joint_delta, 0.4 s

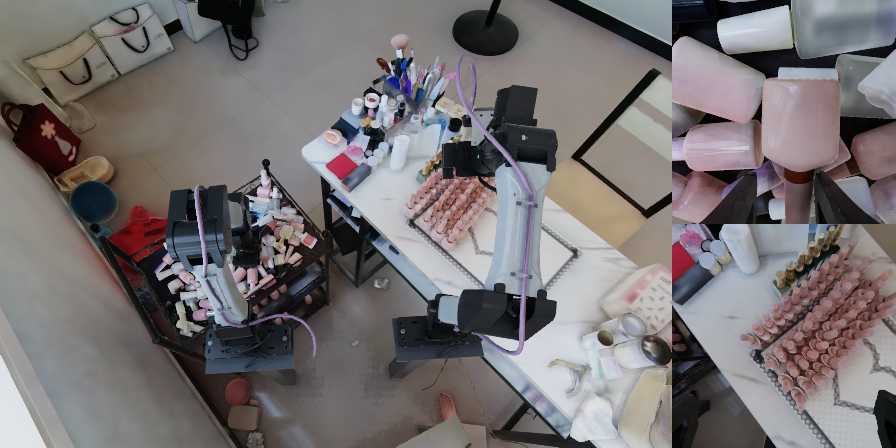R joints -13 74 92 -77 -7 -11, 281 -274 423, 52 0 -86, -1 -100 0, 90. L joints 4 109 41 -24 1 -83, 245 246 49, -3 -1 -100, 100 -4 -3, 29. Camera -176 21 1067, 46 -2 -89, -6 -100 -1

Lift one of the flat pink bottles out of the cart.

L492511495529496500499
